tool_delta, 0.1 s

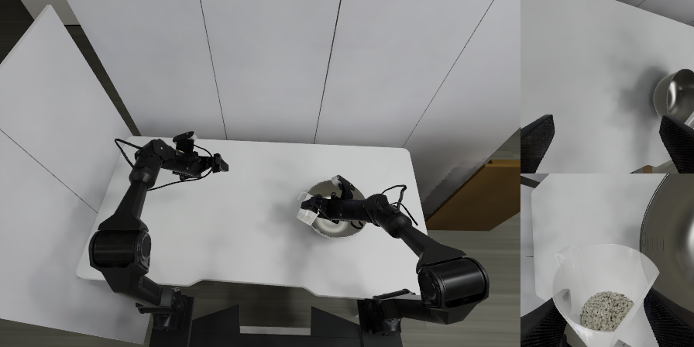R 137 864 411, -65 68 34, 71 71 -6, 67. L -169 791 510, 49 82 29, 87 -48 -12, 100. Camera 1044, -2 85 53, 100 3 0

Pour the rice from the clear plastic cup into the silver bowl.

R495505491514498520495 L500500500
